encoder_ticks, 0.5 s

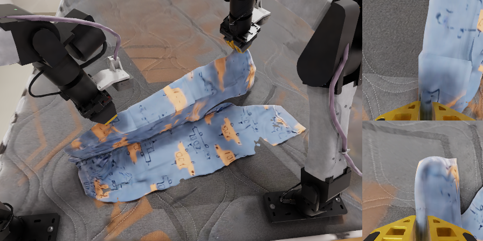R joints 20 125 124 -83 19 72, 434 -247 176, 21 -26 -94, -80 -60 -1, 9. L joints -38 88 70 -61 15 16, 218 125 151, 0 -32 -95, -83 -53 18, 9. Camera -97 4 572, 56 -10 -82, -10 -99 5
2276,3466,3458,1104,2263,2869,9,1611,3044,2849,1355,2217,2229,9

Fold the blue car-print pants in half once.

2250,3264,3325,1083,2274,2842,4,1492,2972,2914,1293,2172,2089,4
